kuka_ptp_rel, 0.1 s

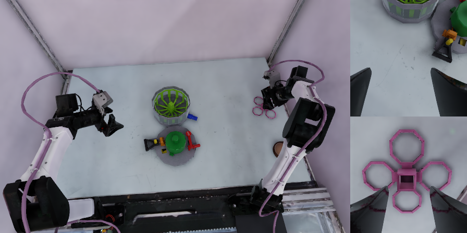R joints -25 124 95 -41 -24 -48, 443 -476 43, 46 22 -86, 43 -90 0, 54. L joints 5 81 58 -29 49 44, 344 225 177, 48 -72 -50, -83 -55 -1, 83. Camera -91 5 923, 49 -2 -87, -7 -100 -1

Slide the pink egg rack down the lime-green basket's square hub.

R: PTP_REL {A1 0.07, A2 0.21, A3 -0.26, A4 0.43, A5 0.02, A6 0.07}
R: GRIP(55.2)
L: GRIP(83.3)
